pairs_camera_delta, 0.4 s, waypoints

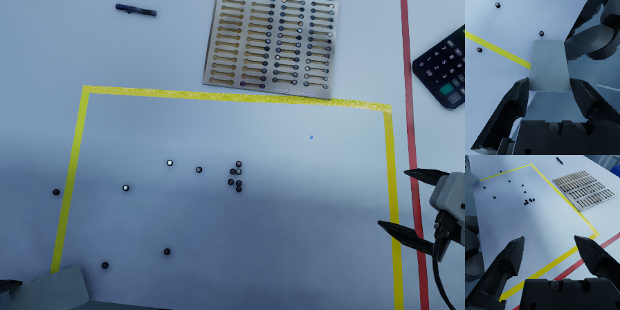R 237 63 560, -67 -24 70, 53 -82 22, 79. L -319 229 593, 52 -1 85, 40 89 -23, 62. Camera 691, -1 -25 -97

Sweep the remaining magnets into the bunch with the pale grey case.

R: position x=+1 y=+0 z=+0 rotation rx=+0.2 ry=+0.2 rz=+0.4 grip=+1 | L: position x=+10 y=+7 z=+28 rotation rx=-0.5 ry=+1.4 rz=-0.1 grip=-41
